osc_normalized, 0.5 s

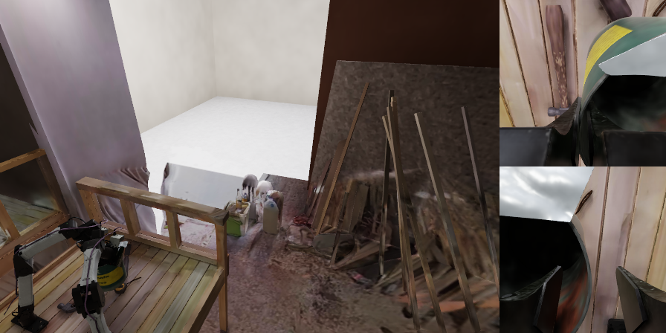R 313 -74 249, 57 2 -82, 9 -99 4, 60. L 319 94 246, 40 1 -92, -1 -100 -2, 6. Camera -380 -1108 1363, 84 30 -45, 34 -94 0

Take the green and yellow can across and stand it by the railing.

[0.000, -0.005, -0.045, -0.015, 0.017, -0.006, 0.54, 0.001, 0.003, 0.001, 0.000, 0.000, 0.000, 1.00]
